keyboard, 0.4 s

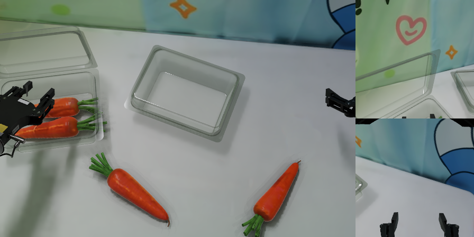R 328 692 353, -23 59 77, 96 4 26, 70. L -267 691 350, 33 42 85, 93 2 -37, 41. Camera 836, 0 92 39, 100 0 0

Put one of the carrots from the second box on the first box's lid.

L> a6 f15 s3 k10 e12 j6
